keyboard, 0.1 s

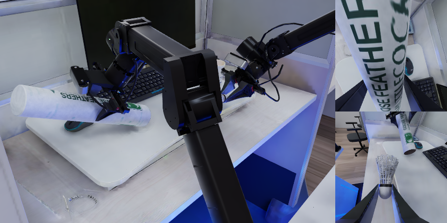R 171 424 842, -74 45 -49, -57 -4 82, 27. L -189 384 703, -61 79 1, -51 -40 77, 67. Camera 516, 0 49 87, 100 0 0

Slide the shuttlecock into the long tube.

R> x2 L> r2 k1 j1 x40
